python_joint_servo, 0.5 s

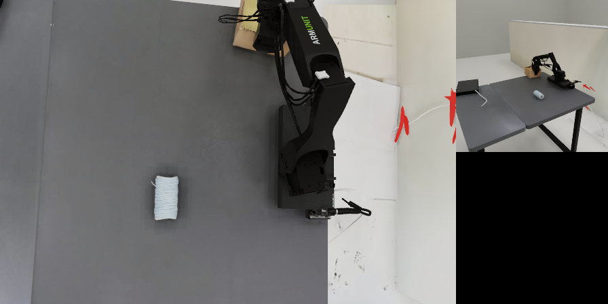R joints 77 35 -17 72 69, 41 -159 31, 1 1 -100, 14 99 2, 5. Camera 140 31 416, -14 -11 -98, -99 -3 15
arm.servo_j([1.347, 0.607, -0.289, 1.261, 1.206])
arm.gripper.move(0.005)

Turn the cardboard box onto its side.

arm.servo_j([1.235, 0.207, 0.050, 1.108, 0.825])
arm.gripper.move(0.000)
